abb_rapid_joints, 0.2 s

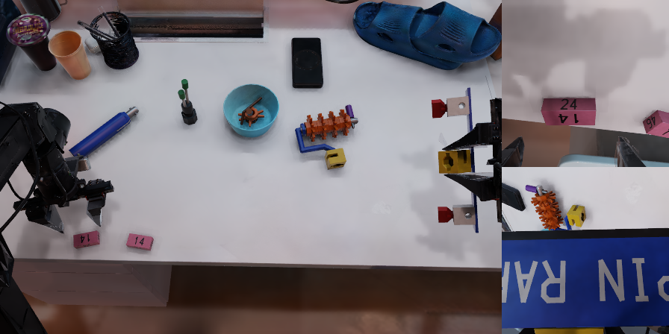R joints -16 90 91 -73 -38 67, 352 -275 230, 36 53 -77, -87 -10 -48, 34. L joints 9 114 85 -79 1 -5, 290 353 51, -32 -9 -94, 27 -96 0, 62. Camera 17 -3 843, 46 5 -89, 5 -100 -3
T_ROB_R: MoveAbsJ [-15.6,90.2,90.6,-72.6,-38.2,67.0], vmax, fine, tool0;
T_ROB_R: g_MoveTo 34.0;
T_ROB_L: MoveAbsJ [9.4,113.9,84.8,-79.1,1.4,-4.9], vmax, fine, tool0;
T_ROB_L: g_MoveTo 61.8;

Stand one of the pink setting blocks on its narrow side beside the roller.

T_ROB_R: g_MoveTo 23.2;
T_ROB_L: MoveAbsJ [9.6,113.5,83.8,-79.1,1.2,-4.4], vmax, fine, tool0;
T_ROB_L: g_MoveTo 63.3;
